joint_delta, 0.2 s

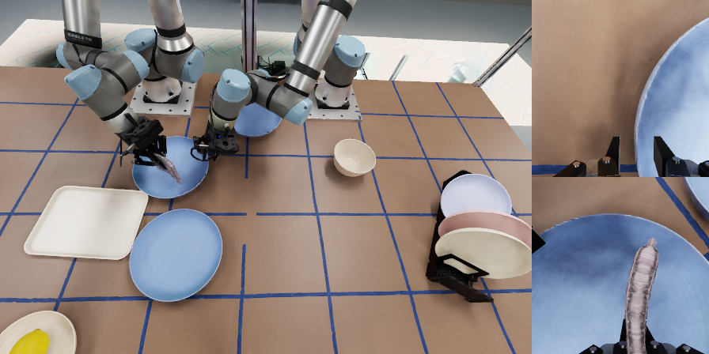R joints 70 -91 144 -148 -68 -80, 404 -274 62, 20 34 -92, 87 -50 0, 6. L joints -127 -115 -117 -21 77 -51, 357 -135 49, 7 -35 -93, 20 -91 36, 31. Camera 813 17 707, -50 6 -87, 2 100 6

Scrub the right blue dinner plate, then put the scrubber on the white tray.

R500508503489500500494 L498490503507500498501
